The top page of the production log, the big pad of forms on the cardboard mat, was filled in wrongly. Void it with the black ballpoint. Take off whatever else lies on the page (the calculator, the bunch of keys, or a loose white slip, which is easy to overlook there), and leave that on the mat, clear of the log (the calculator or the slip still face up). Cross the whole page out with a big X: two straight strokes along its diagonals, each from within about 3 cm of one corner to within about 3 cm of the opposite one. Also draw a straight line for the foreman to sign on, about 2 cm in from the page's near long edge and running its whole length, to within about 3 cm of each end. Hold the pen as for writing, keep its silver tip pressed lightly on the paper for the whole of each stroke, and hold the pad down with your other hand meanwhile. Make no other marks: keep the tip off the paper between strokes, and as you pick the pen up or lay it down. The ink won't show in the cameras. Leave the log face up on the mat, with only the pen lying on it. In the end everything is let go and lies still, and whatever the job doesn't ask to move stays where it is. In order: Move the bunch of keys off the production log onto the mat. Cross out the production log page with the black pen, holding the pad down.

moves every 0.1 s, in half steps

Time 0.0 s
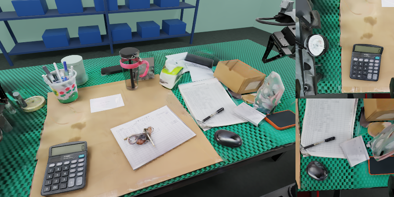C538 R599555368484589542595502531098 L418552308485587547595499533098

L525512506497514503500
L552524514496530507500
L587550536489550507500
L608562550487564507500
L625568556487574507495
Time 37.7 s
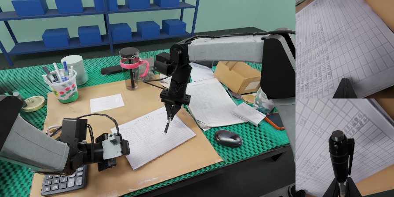C538 R522613357482595473594508466009 L481623331575549545524543413000

R474538469471514493492 L496508499
R479536473478510495492 L496508499
R480516477487506500492 L494508498
R479500481491504503492 L496508499
R481492481492504504492 L496508499
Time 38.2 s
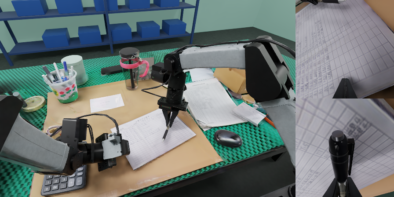C538 R522620355486593466592500462009 L481623331575549545524543413000

R481492481492504506492 L496508499
R480492483492504506492 L496508499
R481492481492504504492 L497508497
R483494486495502503492 L494508498
R487496490 L494508498
R495498494 L496508499
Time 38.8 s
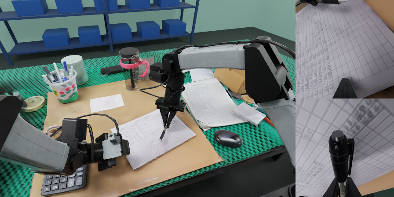C538 R519619353483592464592501461009 L481623331575549545524543413000

L496508499
L496508499
L497508497
L496508499
R503518499 L490462513507498504500
R503536497498500499492 L483418528518496503500
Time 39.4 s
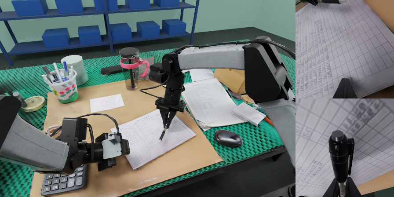C538 R519619353483592464592502460009 L481623330574551544525541412000

R504538495 L483382522522498505500
R504536493497500497492 L486350519529504501500
R504524495 L481328513537508497500
R506514494 L477328501539510495500
R508512494499500497526 L471370472529510494500
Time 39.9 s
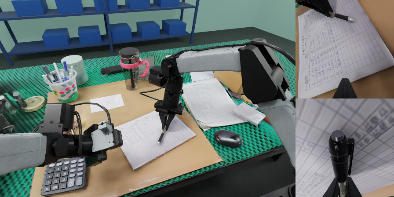C538 R518623354482592464592502460013 L475608325569556545526538411000

R507512492499500497526 L471406451519512491500
R509512492499500497517 L479432460516510490500
R509510492 L487446473518512491500
R499464502503500503500 L500452487519512491500
R490416512509500511500 L506452495522510490500
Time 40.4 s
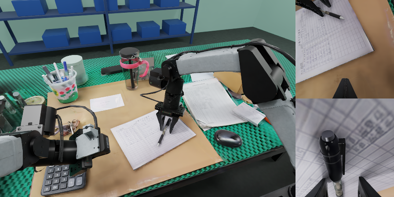C538 R519623352484591463592500460034 L470606317569559542526534410000

R498380512511500512500 L510448503524510491500
R505352512514498515500 L509446505522508490500
R524368497511498512500 L508446507524508491500
R537398482506498506500 L508446507522508490500
R539442476 L509454505519508491500
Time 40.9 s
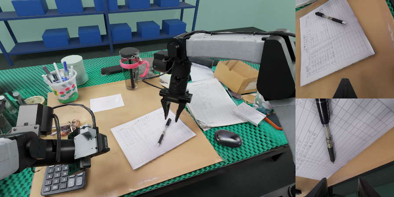C538 R523605349484591463592500460034 L470603317571555544525538411000

R535476475 L507470504513506493500
R523488488 L505480506508504496500
R511482497505498504500 L503486505
R505474504506498506500 L500490506
R503474505506498506500 L498492506
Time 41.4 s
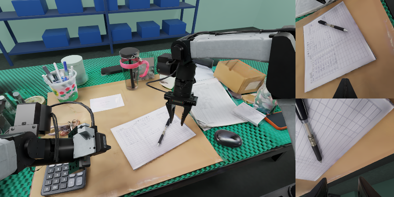C538 R527606346486591461592497460034 L471600317574551544524541412000

R503474505506498506500 L498494506
R503474505506498506500 L499496504
R503476505506498506500 L499498504
R503484505505498506500
R503494505
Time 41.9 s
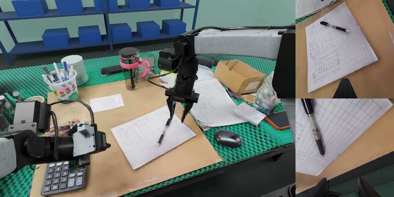C538 R526602346483591463592501461034 L471599318574551545524542412000

R503502503
R503504503
R503504503
R504504501
R502504501
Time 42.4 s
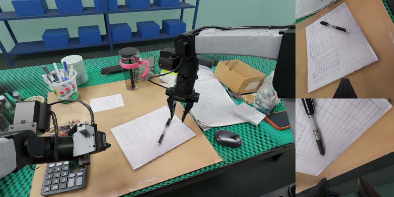C538 R527602347483591463592501461034 L471599318573551545524542412000

hold
hold
hold
hold
hold
hold
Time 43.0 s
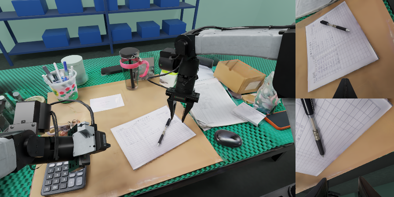C538 R527603347483591463592501461034 L470600318573551545524542412000

hold
hold
hold
hold
hold
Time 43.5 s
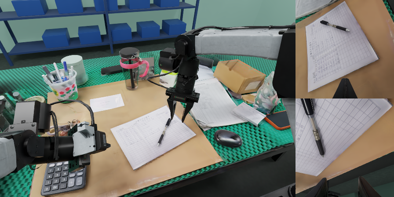C538 R527603347483591463592501461034 L470599318573551545524542412000

hold
hold
hold
hold
hold
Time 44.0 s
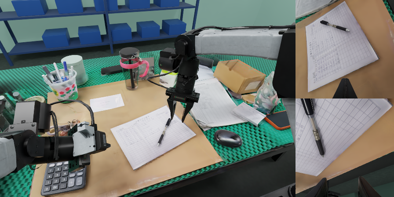C538 R527603347483591463592501461034 L470599318573551545524542412000

done
